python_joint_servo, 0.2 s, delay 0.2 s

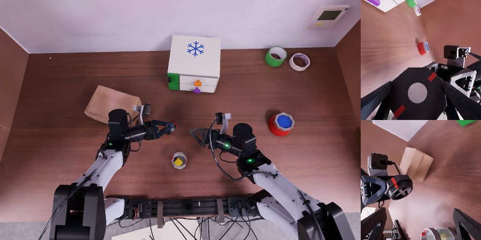R joints 22 66 21 21 -35 49, 263 -34 159, 47 82 -33, 25 -48 -84, 80. L joints -5 80 29 18 64 -39, 288 77 164, 30 -93 -23, -28 -31 91, 58. Camera 29 34 894, 36 -1 -93, -2 -100 0
right.servo_j([0.377, 1.160, 0.374, 0.372, -0.609, 0.847])
right.gripper.move(0.080)
left.servo_j([-0.082, 1.392, 0.508, 0.321, 1.121, -0.678])
left.gripper.move(0.058)

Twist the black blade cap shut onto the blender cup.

right.servo_j([0.372, 1.197, 0.490, 0.077, -0.693, 0.357])
right.gripper.move(0.087)
left.servo_j([0.026, 1.383, 0.726, -0.344, 1.209, 0.233])
left.gripper.move(0.040)
